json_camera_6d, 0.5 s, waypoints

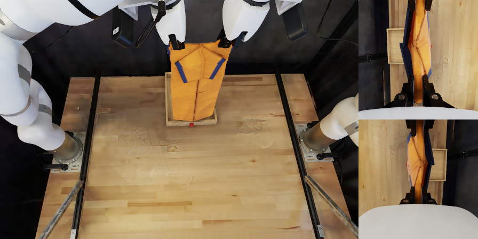R 117 -203 589, -18 31 93, -5 -95 31, 12. L -2 -199 590, 16 30 94, 5 95 -31, 12. Camera 964, 0 -43 -90
{"right": {"position": [0.117, -0.203, 0.589], "rotation": [-0.982, -0.009, -0.188, -0.050, -0.951, 0.306], "gripper": 0.012}, "left": {"position": [-0.002, -0.199, 0.590], "rotation": [0.985, -0.096, -0.142, 0.049, 0.950, -0.308], "gripper": 0.012}}

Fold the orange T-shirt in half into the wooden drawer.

{"right": {"position": [0.117, -0.210, 0.588], "rotation": [-0.982, -0.011, -0.188, -0.048, -0.951, 0.307], "gripper": 0.000}, "left": {"position": [-0.003, -0.205, 0.589], "rotation": [0.984, -0.098, -0.146, 0.049, 0.950, -0.307], "gripper": 0.000}}
